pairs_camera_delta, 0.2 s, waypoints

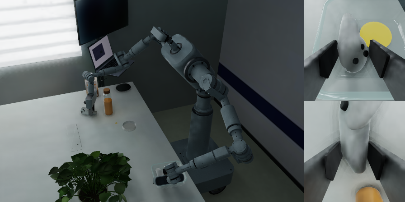R -474 88 2261, -11 81 58, 13 -56 82, 42. L 69 457 1697, -15 23 96, 98 -12 18, 55. Base. Head 0 60. Camera 1373, 0 -83 -56

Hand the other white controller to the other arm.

R: position x=+2 y=-2 z=+0 rotation rx=+0.2 ry=+0.0 rz=-0.3 grip=-42 | L: position x=+0 y=-8 z=-2 rotation rx=+0.2 ry=+0.2 rz=+0.0 grip=-1 | base forward=+0 left=+0 turn_left=+0.0 | head pan=-0.1 tilt=+0.1
